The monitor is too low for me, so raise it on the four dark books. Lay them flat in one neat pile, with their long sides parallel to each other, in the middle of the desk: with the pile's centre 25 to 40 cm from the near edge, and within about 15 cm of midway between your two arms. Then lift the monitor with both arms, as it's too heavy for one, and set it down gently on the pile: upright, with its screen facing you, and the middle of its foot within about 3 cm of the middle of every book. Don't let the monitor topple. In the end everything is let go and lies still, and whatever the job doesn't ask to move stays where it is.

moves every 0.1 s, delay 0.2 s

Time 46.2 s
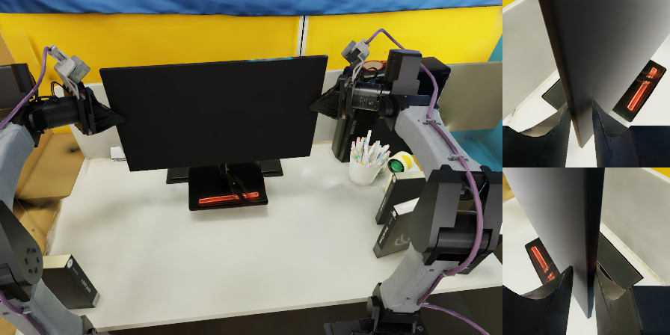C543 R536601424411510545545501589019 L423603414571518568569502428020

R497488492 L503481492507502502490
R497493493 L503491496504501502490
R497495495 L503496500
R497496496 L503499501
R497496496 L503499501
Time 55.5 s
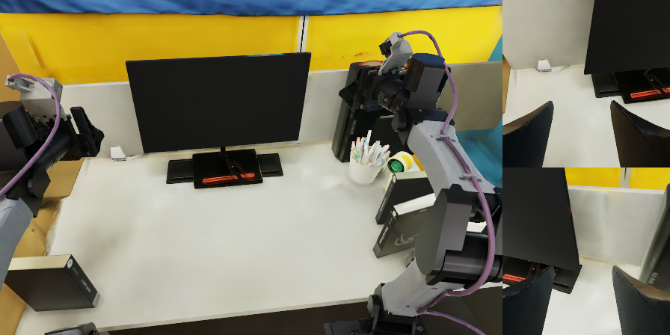C543 R563601435463510592592513536057 L409606395501518598599490501057

R561598482464549508500 L453571455473446484500
R561597480465549507500 L454566453475446486500
R561591477467549506500 L456556450478446488500
R561584474468550505500 L459546449481446490500
R560576471470550504500 L461539448483446492500
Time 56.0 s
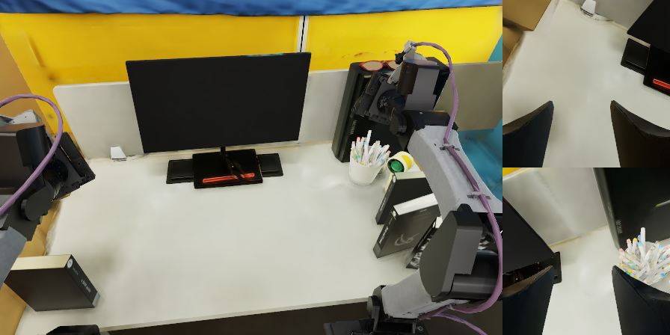C543 R574610429503530595595528488057 L404620375466544583585476548057

R558571470472549503500 L463537448484446494500
R558574470471549503500 L465535449485446496500
R556577469469549503500 L467533451487448497500
R555575468470548502500 L470532454487450499500
R554570467471548500500 L474527463488458502500
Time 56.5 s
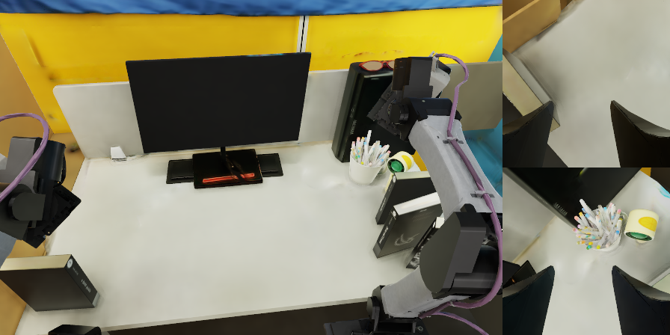C543 R587616419539550577575531442057 L399629352443566549547477586057

R554565465472548499500 L476521473490465504500
R553562465473547498500 L477516483491474507500
R553559465474546498500 L478513487489481509500
R546554469476538496500 L478513488487486510500
R540550473478531495500 L478512488485488510500
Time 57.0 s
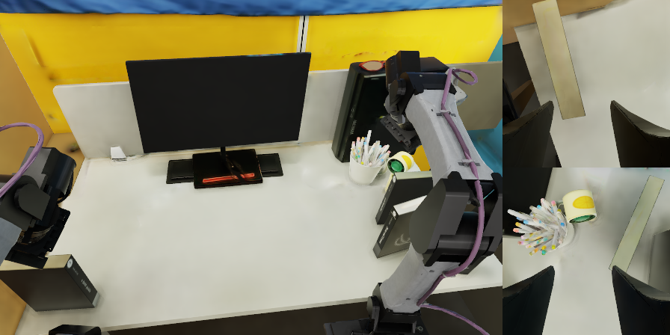C543 R597624410561568541538520410057 L397634342438574527514476596057

R533547477479522494500 L478513488485489511500
R529545479480516494500 L478512488484490511500
R526545479478512494500 L481511491486492510500
R525545478477510494500 L485509493489495508500
R525546478476509494500 L490506495493497506500
